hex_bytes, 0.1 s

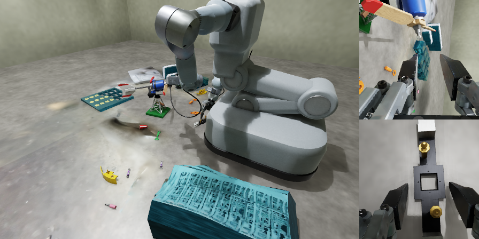R 188 751 1168, -35 87 -36, -70 1 71, 49. L -25 420 1101, -25 36 90, -1 -93 37, 26. Camera 770, 0 54 84, 100 -1 0

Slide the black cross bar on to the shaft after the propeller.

7FF80781D800800800811800800800800800800BDA
